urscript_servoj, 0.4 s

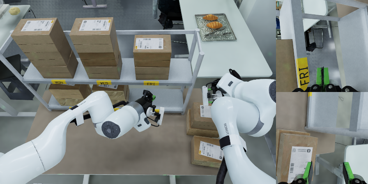R joints 5 -39 -19 -129 9 120 -113, 460 -499 394, 51 24 -82, 84 6 54, 49. L joints -87 15 38 -98 40 162 23, 483 -231 349, 72 -46 -53, -56 8 -83, 0. Camera -7 -210 1118, 56 6 -82, 2 -100 -6
servoj([0.0893, -0.6776, -0.3344, -2.2569, 0.1582, 2.1018, -1.9665]) # right
rq_move(103) # right
servoj([-1.5237, 0.2571, 0.6613, -1.7135, 0.6925, 2.8241, 0.4002]) # left
rq_move(254) # left

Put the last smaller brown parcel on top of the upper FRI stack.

servoj([-0.0013, -0.8013, -0.5063, -2.5406, 0.1146, 2.3369, -2.1291]) # right
rq_move(111) # right
servoj([-1.4664, 0.4516, 0.5587, -1.6173, 0.5640, 2.9573, 0.3791]) # left
